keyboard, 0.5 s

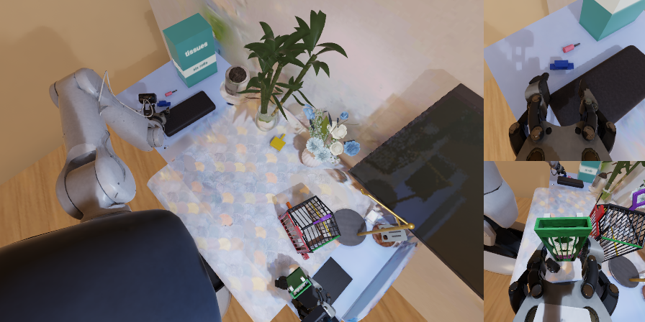R 175 807 -89, -54 30 79, 78 -16 60, 68. L -379 957 633, -6 50 86, 100 0 7, 53. Camera 1020, 0 93 36, 100 0 0

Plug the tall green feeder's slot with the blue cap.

R> x16 L> a7 f3 w7 q2 x1
